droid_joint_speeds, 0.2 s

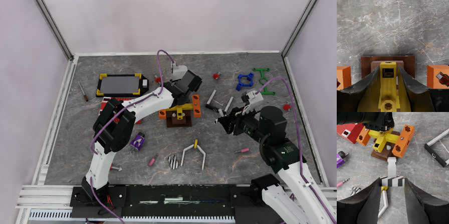R joints 18 37 34 -17 -16 12, 235 -171 217, 77 55 -32, 47 -84 -28, 32. L joints -45 123 96 -29 -32 -38, 414 -9 88, 72 3 -70, 5 -100 1, 22. Camera -172 6 956, 50 3 -86, 1 -100 -3

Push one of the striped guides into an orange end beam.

[0.00, 0.00, 0.00, 0.00, 0.00, 0.00, 0.79, 0.00, 0.02, -0.05, 0.06, 0.00, 0.00, 0.90]
